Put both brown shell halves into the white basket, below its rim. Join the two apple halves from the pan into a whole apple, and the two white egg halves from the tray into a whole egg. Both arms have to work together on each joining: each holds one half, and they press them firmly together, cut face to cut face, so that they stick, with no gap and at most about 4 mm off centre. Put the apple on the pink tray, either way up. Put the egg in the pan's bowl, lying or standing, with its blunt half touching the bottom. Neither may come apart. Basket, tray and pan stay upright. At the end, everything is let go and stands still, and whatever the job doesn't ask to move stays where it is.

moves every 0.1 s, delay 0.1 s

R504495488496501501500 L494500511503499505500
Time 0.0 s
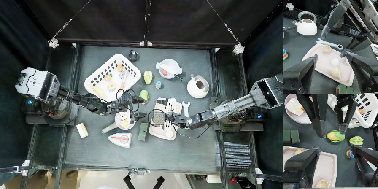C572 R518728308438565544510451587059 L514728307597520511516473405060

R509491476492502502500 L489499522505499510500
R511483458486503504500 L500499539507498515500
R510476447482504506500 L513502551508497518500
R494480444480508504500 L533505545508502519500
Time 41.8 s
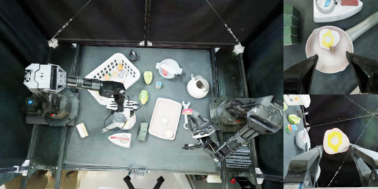C572 R559714299446488583519402499051 L480753299502591460400505505059

L504498496
L503498498
L502498499
hold
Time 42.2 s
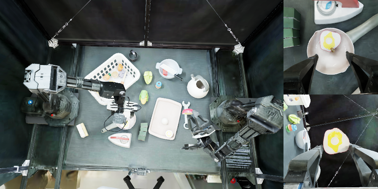C572 R559714299446488583519402499051 L481753298503592460400505506059

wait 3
L502505499498500502500
L502509496497500505500
L501518494497500505500
L499523494498500504500
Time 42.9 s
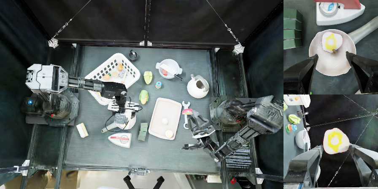C572 R559714299446488583519402499051 L482753297501591458400504505059

L499522492
L497520490
L495516489
L493512488
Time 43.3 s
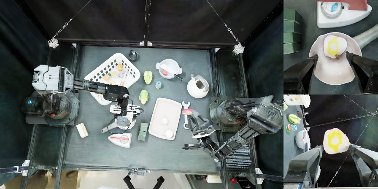C572 R559714299446488583519402499051 L483758295501590457400503505059

L493510491500501503500
L492509495500500503500
L493508498500500503500
L493507499
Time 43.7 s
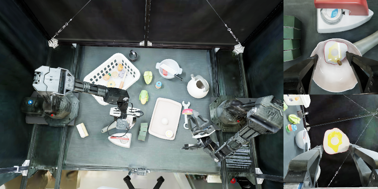C572 R559714299446488583519402499051 L483759292501590457400504506059

L493507500500500503500
L493507500500500503500
L493507500
L494506500
L496504500
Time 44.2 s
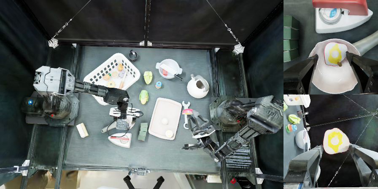C572 R559714299446488583519402499051 L482760292499590457400502506059

L498502500
L498501500
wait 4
L501498506
L501496512
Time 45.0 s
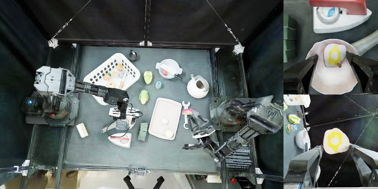C572 R559714299446488583519402499051 L481761292498590457400501506059

L502487516
L504478519
L506470516500504494500
L508467513501510489500
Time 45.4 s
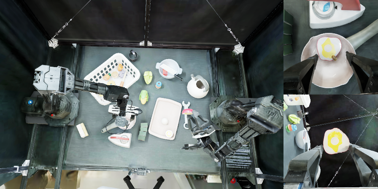C572 R559714299446488583519402499051 L480758295495590457400499508059

L508469509503521480500
L508472506505530474500
L505476504507535472500
L501479502508536474500
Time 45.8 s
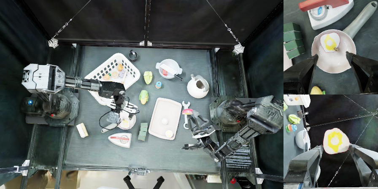C572 R559714299446488583519402499051 L481749298504592460409520536059

L499490501508536478500
L498499500508537481500
L498509500508536484500
L500512501508536485500
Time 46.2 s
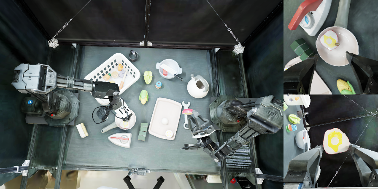C572 R559714299446488583519402499051 L481747298510593465444535575059

L501509501506525489500
L500508501504515494500
L500505500502507498500
L500503501501503499500
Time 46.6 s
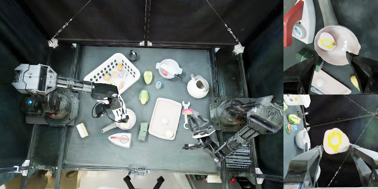C572 R559714299446488583519402499051 L481750298512594468472534590059

hold
hold
hold
hold
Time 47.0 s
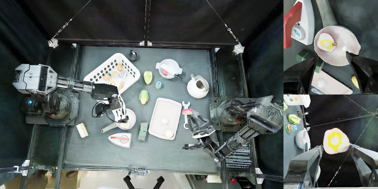C572 R559714299446488583519402499051 L481750298512594468474534590059

L500497500498492503500
L500493500496483505500
L501487500492472508500
L503481500490466509500
L503485502489463512500
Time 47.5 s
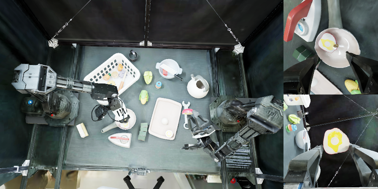C572 R559714299446488583519402499051 L480749297512593466451536580059

L504490503489462515500
L505499503489462518500
L506507502488462521500
L506512502489463522500
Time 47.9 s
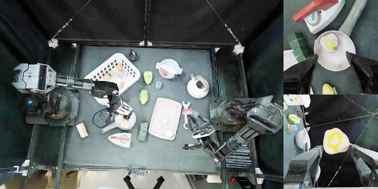C572 R559714299446488583519402499051 L479748297509591459414528543059

L506512502490463523500
L506507502492473516500
L506503502495483509500
L506499503497492504500
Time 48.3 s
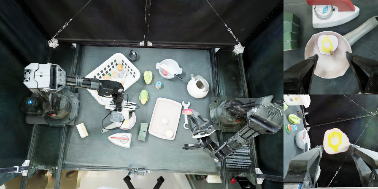C572 R559714299446488583519402499051 L479753297503588453400506505059

L506496502499496501500
L507496502
L507495503
L506496503
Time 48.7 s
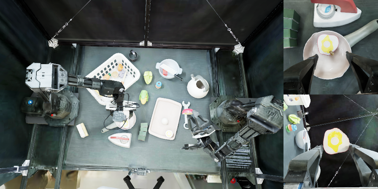C572 R559714299446488583519402499051 L479754297502587452400503500059

L506496503
L505496502
L503497502
L502498500
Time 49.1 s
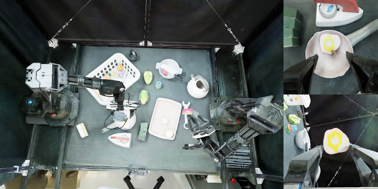C572 R559714299446488583519402499051 L480753298504587452400504500059

hold
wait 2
L501505498497500502500
L502510497495501503500
L502516495495501503500
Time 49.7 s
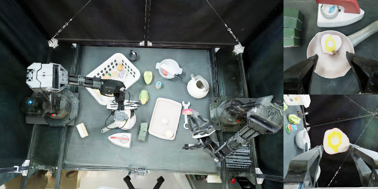C572 R559714299446488583519402499051 L481753297504587451400504499059

L501520493497500502500
L500518491
L499515488
L497510486
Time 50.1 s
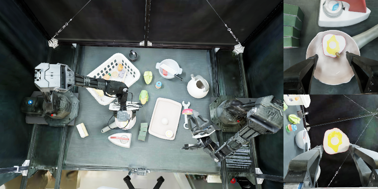C572 R559714299446488583519402499051 L482759296503585447400502497059

L494508484
L494506489
L493506492
L493505495
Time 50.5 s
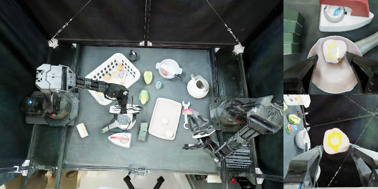C572 R559714299446488583519402499051 L483760293503585447400503498059

L493505496
L493505496
L493505496
L495503496
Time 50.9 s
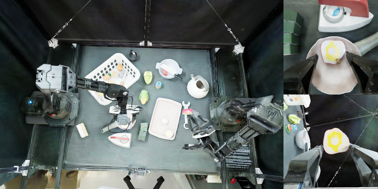C572 R559714299446488583519402499051 L482760293503585447400502498059

L497501498
L498501499
hold
hold
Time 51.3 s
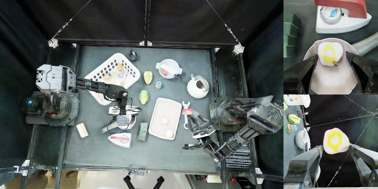C572 R559714299446488583519402499051 L481761292502585447400501499059

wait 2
R484501501499502500490 L501501500
R468503501498503500490 L503501499
R446504502497504500490 L503501499
R432504502498503500490 L504500499
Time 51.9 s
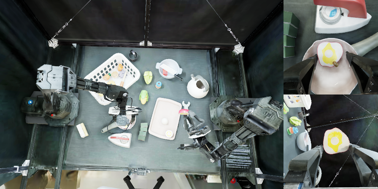C572 R552715299447489584518402499051 L481762292501585447400500499059

R424501501499500501490 L506498500
R422499501500498501490 L506498500
R438495499500497502490 L505497500500500498472
R453493499500497502490 L505497500500500498472
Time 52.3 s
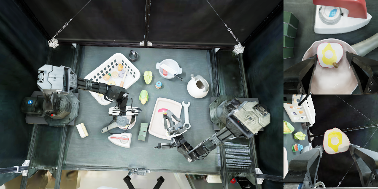C572 R528716300448490585517401499051 L481762291500585447400500499054

R474493498500497502490 L505497500500500498481
R487494498 L504497500500500499481
R494495499 L505497501500500499481
R496495499 L503498500
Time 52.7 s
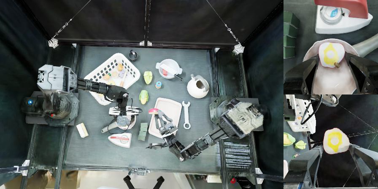C572 R520716300445489583518402499051 L481762291501585447400500499050

R497495500
R497497500
R499498500 L500495500
R499498500 L500490500
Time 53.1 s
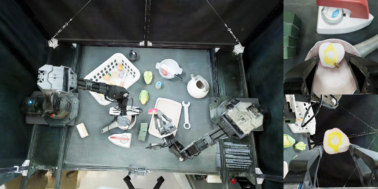C572 R519715300445489583518402499051 L482761291501585447400501499050

L501477501
L501465501
L502457500496491500490
L502454500492482502490
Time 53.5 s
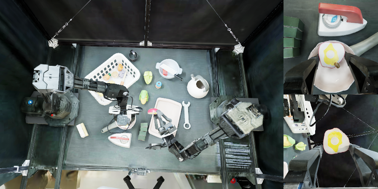C572 R519715300445489583519402499051 L482754291501584446400499497050

L503455501488475504490
L502456503485471506490
L500458503482471507490
L500458502481471507490
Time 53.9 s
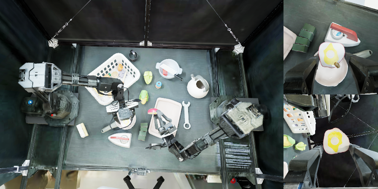C572 R519715300445489583519402499051 L483738290514576437405491469050

L500459502480472508490
L500459501480473508490
L500459501479475508490
L500459501478477508490
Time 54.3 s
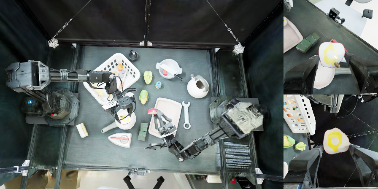C572 R519715300445489583519402499051 L483724290529562428422472444050

L501459501477479508490
L502460502477480508490
L503459500476482508490
L504460500476483508490
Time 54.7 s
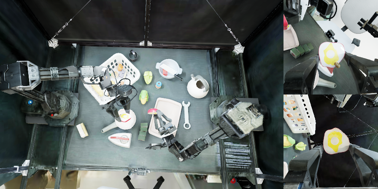C572 R519715300445489583519402499051 L484709289543546422442448438050

L508471497474486512490
L514482496473489515490
L514507497470490524490
L513525498468490530490
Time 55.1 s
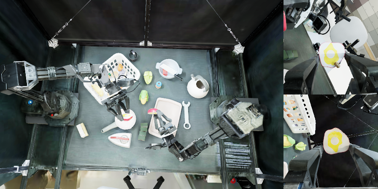C572 R519715300445489583519402499051 L486699288550530419460425448050

L518531499468490531490
L524530500469491530490
L526521501474493523490
L525513500479495517490
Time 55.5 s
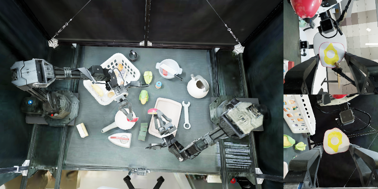C572 R519715300445489583519402499051 L494708287552516416501402482050

L516504499488497509490
L508500500495499503490
L503499500
L502500501
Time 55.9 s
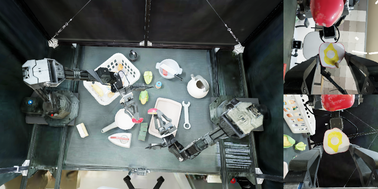C572 R519715300445489583519402499051 L498711286553510416514401496050

hold
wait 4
R496498500 L504501501
R492498500500501500490 L507502500500500502490
R486497500500502500490 L512504500500500503490
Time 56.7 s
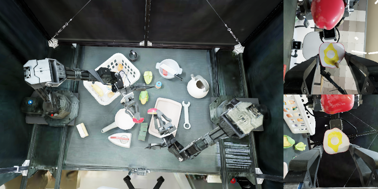C572 R518714300446489583519402499051 L500711287553510416514401497050

R482498500 L515504499501500504490
R481501499500502499490 L516504500501500505490
R481503499 L516504500501500505490
R486504498 L510503500501500503490
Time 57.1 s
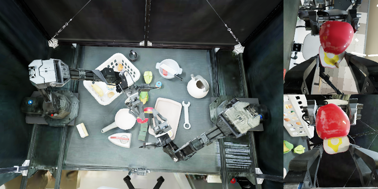C572 R513711300448489585520402500051 L505712287552512416519402497050

R491505499 L506503500
R496506499 L502501500
R497506498
R498506499
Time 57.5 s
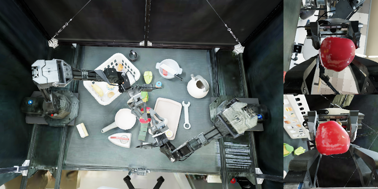C572 R510711300448490585520402500051 L507712286552514416520402497050

R498505499
R499505499
R499503499
hold
